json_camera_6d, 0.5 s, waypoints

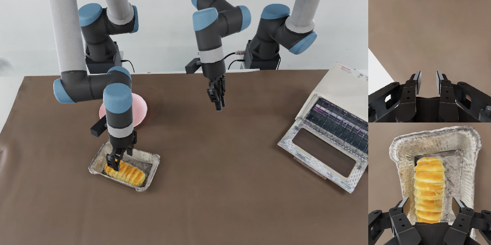R -209 131 904, -10 71 69, 42 -60 68, 68. L 123 -64 896, 22 87 45, 37 -50 79, 26. Camera 905, 1 -57 -82
{"right": {"position": [-0.209, 0.131, 0.904], "rotation": [-0.901, -0.364, 0.238, 0.422, -0.599, 0.681], "gripper": 0.068}, "left": {"position": [0.123, -0.064, 0.896], "rotation": [-0.903, 0.010, 0.429, 0.368, -0.497, 0.786], "gripper": 0.026}}

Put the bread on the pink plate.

{"right": {"position": [-0.212, 0.170, 0.939], "rotation": [-0.900, -0.364, 0.240, 0.423, -0.595, 0.684], "gripper": 0.068}, "left": {"position": [0.123, -0.064, 0.896], "rotation": [-0.903, 0.010, 0.430, 0.369, -0.497, 0.785], "gripper": 0.026}}
